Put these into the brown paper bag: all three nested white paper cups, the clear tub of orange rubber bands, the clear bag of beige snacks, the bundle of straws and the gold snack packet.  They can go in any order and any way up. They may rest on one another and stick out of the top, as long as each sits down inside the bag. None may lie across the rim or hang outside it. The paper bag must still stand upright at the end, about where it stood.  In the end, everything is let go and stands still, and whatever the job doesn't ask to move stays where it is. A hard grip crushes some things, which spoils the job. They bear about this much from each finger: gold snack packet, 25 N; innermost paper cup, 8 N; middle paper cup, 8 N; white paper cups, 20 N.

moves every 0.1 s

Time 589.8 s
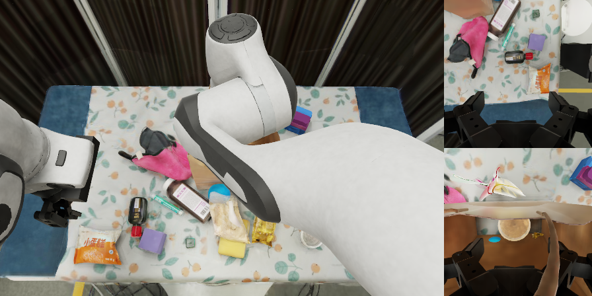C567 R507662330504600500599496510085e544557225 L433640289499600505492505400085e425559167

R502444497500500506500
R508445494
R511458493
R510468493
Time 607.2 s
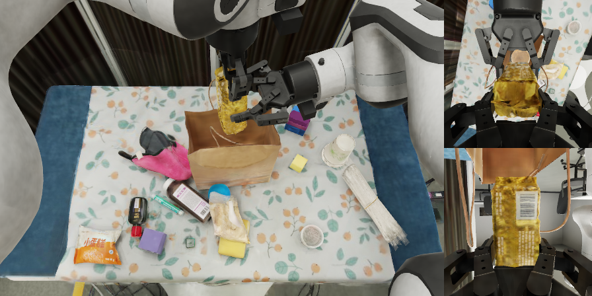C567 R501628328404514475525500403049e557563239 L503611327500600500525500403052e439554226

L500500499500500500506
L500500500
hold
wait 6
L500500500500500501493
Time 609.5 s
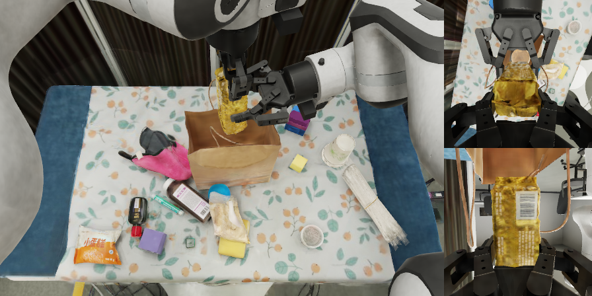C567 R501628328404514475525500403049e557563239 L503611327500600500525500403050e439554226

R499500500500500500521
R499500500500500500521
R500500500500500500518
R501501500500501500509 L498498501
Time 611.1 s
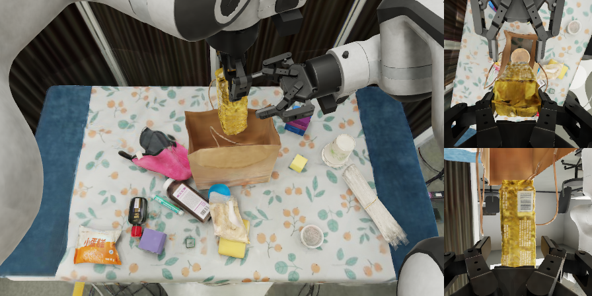C567 R513627331404515476524500403062e561565241 L503611327500600500525500403050e439554226

R535502508502498497487
R525501504
R519511500504496493500 L499505500500494500500
R520521500508494487500 L499510500500487501500
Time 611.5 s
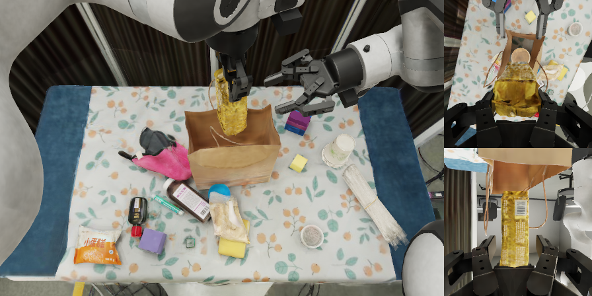C567 R524629333407524473528503404054e563567244 L502613327500600500531500405050e439554225

R519514502506496490500 L500509500500491500500
R520514500505496491500 L500510500500490500500
R521522499507494487500 L498513500500484500500
R526525502509493484500 L498518500500481500500
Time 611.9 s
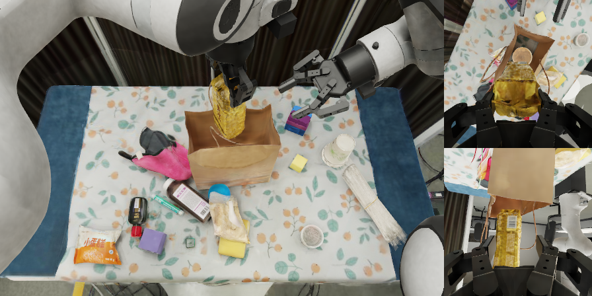C567 R533636333414542471536507407054e563568244 L501618327499600500550500413050e439554225

R527522500509494485500 L499518500501481500500
R527525500509494485500 L498516500501481501500
R526524500510493485500 L497515499501481501500
R526523499509493485500 L498516500500481500500
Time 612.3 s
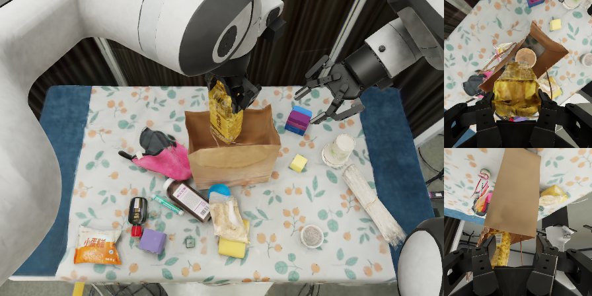C567 R544645334429564471546511412054e562567243 L500625328498600500573502432050e439554225

R527523499509494485500 L498517500500481500500
R527523499509494485500 L499517500500481500500
R526523499510494485500 L500517500501481500500
R526523499510493485500 L499517500501481501500
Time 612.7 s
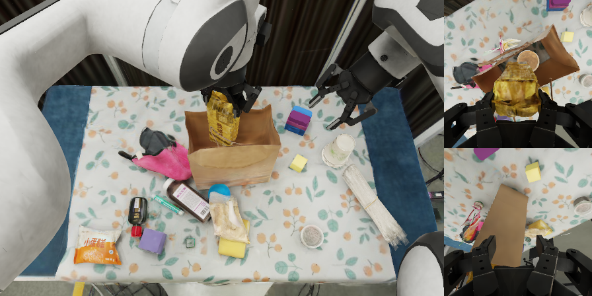C567 R555654335447581476556512418054e560564240 L499632327498600500590502456050e439554225

R526524498509494485500 L498517500501482501500
R527524499509494485500 L498516501500482500500
R527523499509493485500 L498517501500481500500
R527522499509493484500 L498517501500481500500
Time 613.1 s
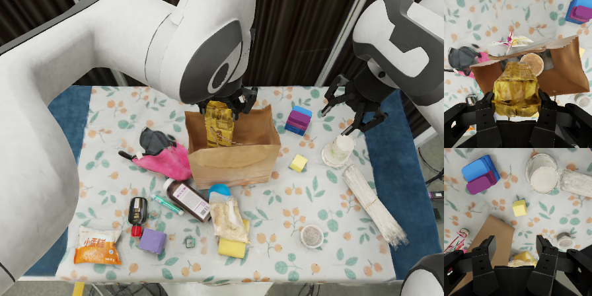C567 R566664335469594483566509425054e558562237 L497639328497600500598503483050e439554226

R527522499509494484500 L500517500501481501500
R525522499509494485500 L498524500501483503500
R525522498509494486500 L496533500500486504500
R517514498506496491500 L498526501500491503500
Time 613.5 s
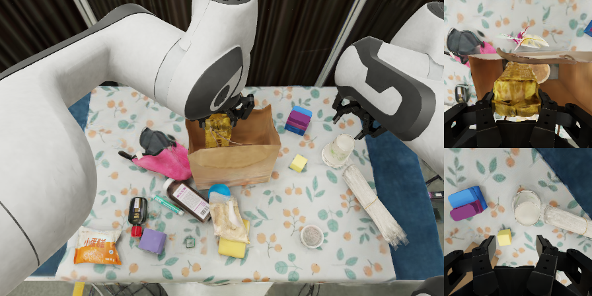C567 R576672336489599494573504431054e557560234 L496650327493600499600507506050e440555229

R512518498504497494500 L498524502500497503500
R512523500503497494500 L497525500500500505500
R514532500504497492500 L496536499499500506500
R509523499503498495500 L498527501500499503500
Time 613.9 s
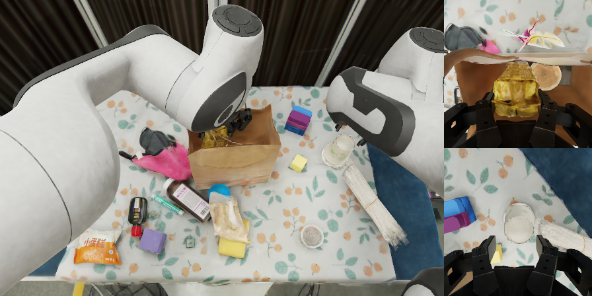C567 R580682336498600499575501434054e557561235 L494662327487599498599513507050e441557234

R504515499501499498500 L499522502
R502511499 L498522500500500501500
R502515499500499499500 L498529499
R501515500 L500525501
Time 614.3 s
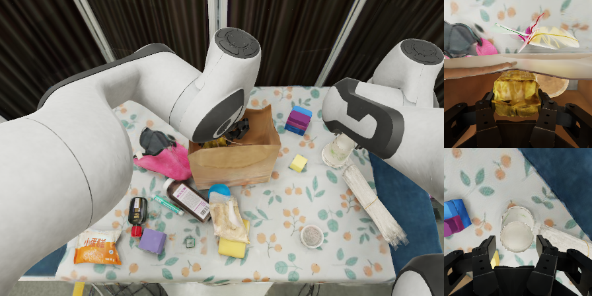C567 R581687335500600500575500434054e557562237 L493672327486599498599514507050e442559237

R500509499 L500512502
R500503500 L500509500
L501511500
L500512500
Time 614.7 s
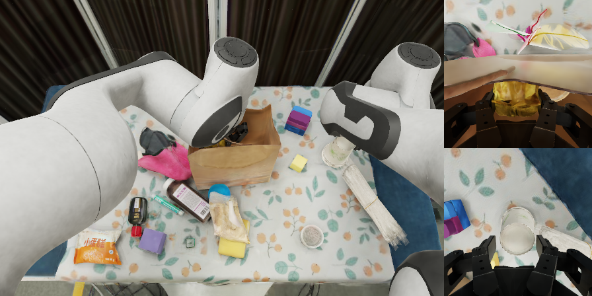C567 R581688336500600500575500434054e557563238 L493677327486599498599514507050e443560239

R501502499 L500509501
R501502499 L501506501
L501508500
L501509500
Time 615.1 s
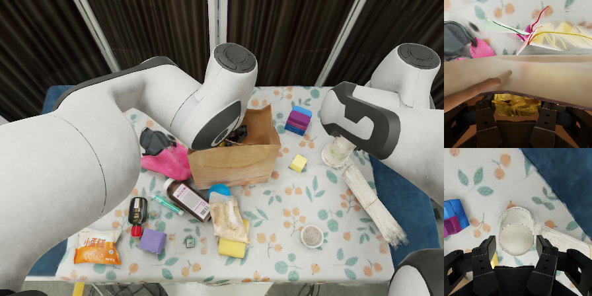C567 R581688335500600500576500435054e557563238 L493680327486599498599514507050e443561241

L500507501499499500500
L500504501
L500504500
L501504500
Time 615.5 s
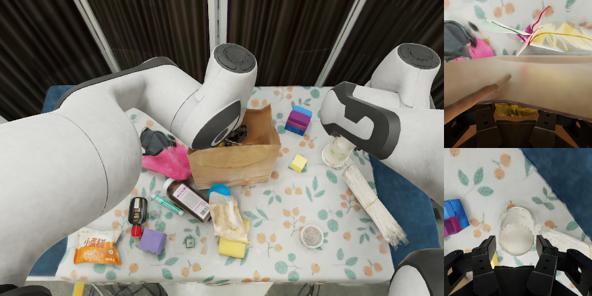C567 R581688335500600500576500435054e557563238 L493680327486599497599514507050e443561241

L501504499
L501504499
L501504499
L500504499
L500504499
L501503499500500500514
L501503499500500500514
L500503500500500500510
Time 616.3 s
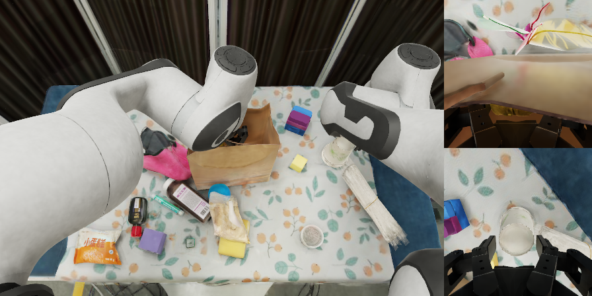C567 R581688335500600500576500435054e557563238 L493681327486599497599514507063e443561242

hold
hold
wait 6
L503484501
L505469501501500498500
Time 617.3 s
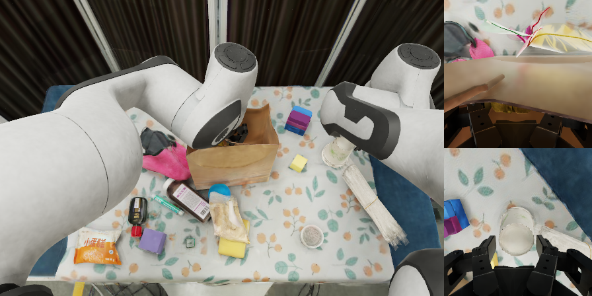C567 R581688335500600500576500435054e557563238 L493678328486599498599514507064e443561240

L508453500501500497500
L506451497501500496500
L504452498500500495500
L502452499500500493500
